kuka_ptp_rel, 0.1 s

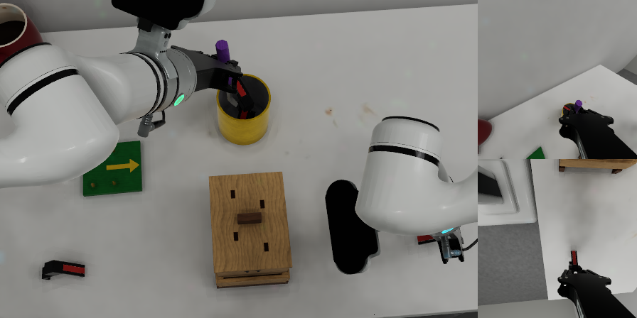R joints 51 105 38 79 38 -101 -202, 282 -259 67, 5 -46 -89, 100 -3 8, 16. L joints -51 -96 -52 -82 -40 49 146, 480 19 192, 52 -40 -75, -54 -84 7, 14. Camera 101 35 795, 39 -4 -92, -9 -100 0

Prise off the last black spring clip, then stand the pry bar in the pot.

R: PTP_REL {A1 2.22, A2 3.27, A3 -0.68, A4 -8.48, A5 0.29, A6 1.56, A7 -2.61}
R: GRIP(0.0)
L: PTP_REL {A1 0.33, A2 0.01, A3 0.12, A4 -0.15, A5 0.11, A6 -0.19, A7 -0.12}
L: GRIP(0.0)
